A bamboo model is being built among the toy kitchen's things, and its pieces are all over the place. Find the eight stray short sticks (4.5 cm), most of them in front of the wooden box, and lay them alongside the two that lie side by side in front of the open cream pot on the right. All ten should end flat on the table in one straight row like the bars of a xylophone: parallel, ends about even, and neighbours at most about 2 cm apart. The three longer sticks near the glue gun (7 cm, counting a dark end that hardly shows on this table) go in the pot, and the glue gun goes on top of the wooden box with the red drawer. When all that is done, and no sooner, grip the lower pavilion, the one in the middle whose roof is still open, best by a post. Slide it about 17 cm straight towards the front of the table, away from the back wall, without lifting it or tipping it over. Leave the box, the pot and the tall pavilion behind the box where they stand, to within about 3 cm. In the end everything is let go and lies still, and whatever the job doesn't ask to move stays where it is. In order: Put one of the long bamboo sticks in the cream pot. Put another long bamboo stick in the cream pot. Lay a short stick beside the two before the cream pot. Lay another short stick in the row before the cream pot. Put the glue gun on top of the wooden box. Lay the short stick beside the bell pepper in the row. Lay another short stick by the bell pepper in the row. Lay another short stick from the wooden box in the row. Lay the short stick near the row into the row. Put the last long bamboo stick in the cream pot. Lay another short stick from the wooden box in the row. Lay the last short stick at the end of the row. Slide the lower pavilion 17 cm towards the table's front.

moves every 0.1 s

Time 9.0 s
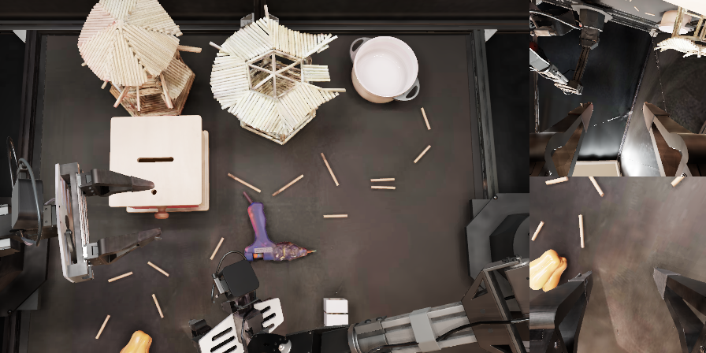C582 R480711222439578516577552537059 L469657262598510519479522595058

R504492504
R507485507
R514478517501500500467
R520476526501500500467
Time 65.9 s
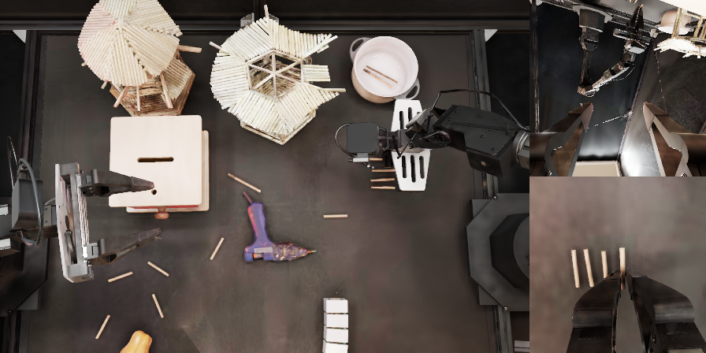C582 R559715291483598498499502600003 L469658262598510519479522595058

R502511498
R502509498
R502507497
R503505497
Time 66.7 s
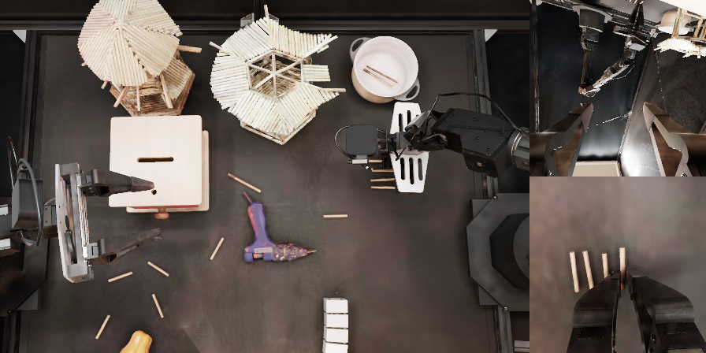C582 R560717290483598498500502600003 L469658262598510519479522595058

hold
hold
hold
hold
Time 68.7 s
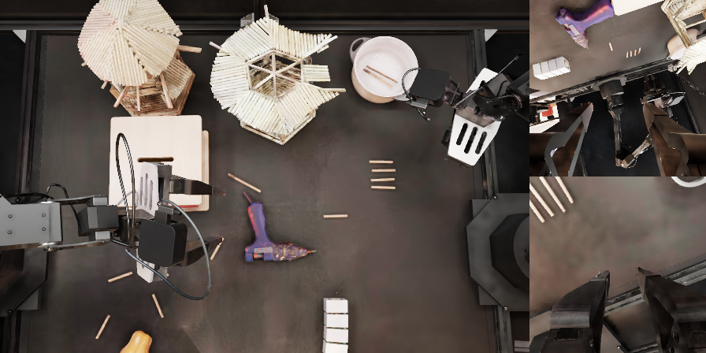C582 R585698298496600499546503589025 L490670261581558509510472595058

R526488514499523496500 L518506499510510513500
R526490514499517497500 L517507499510510513500
R526491514499512498500 L516507498510511513500
R517493511500507499500 L514508498509512513500
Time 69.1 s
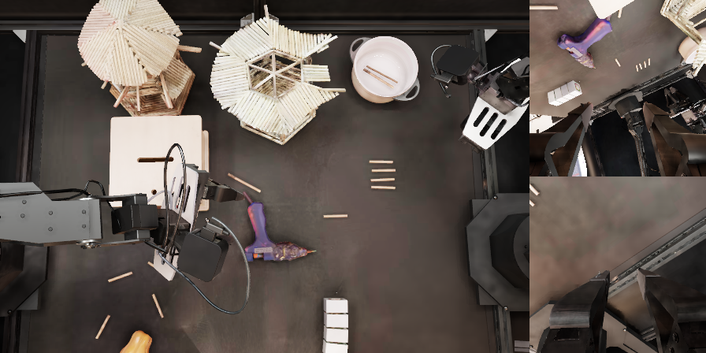C582 R594696301500600496562503578025 L495676260570571507529463588058

R508494507501504499500 L514507499509512513500
R501495506 L513507499508512513500
R500495505 L513506499508513512500
R499496505 L511507499507513512500
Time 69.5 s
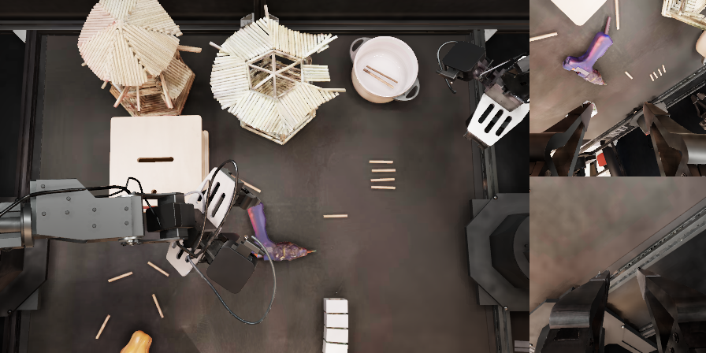C582 R595696301500600496563503577025 L498682260556583505550462577058

R499496505 L510508499507513513500
R499497504 L509508499506513513500
R500498502 L509508499506514512500
L508507499505514512500
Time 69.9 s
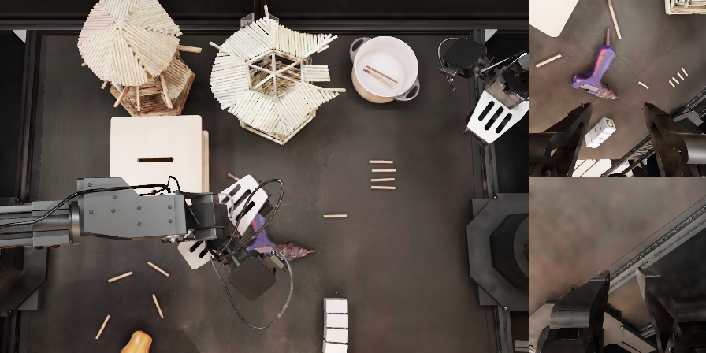C582 R595695302500600497564502577025 L501688261540591503570467563058

L507508499505514512500
L506509499504514512500
L505509498504515512500
L504510499503515513500
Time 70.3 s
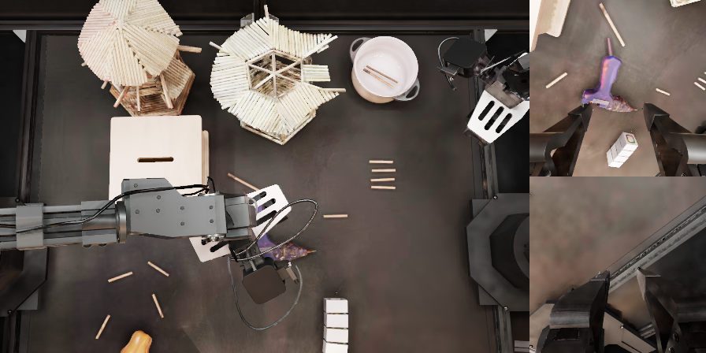C582 R595695302500600497564502577025 L502695261523597502586478547058

L504510498503515512500
L503511499502514512500
L502512498501513511500
L501510498500511509500
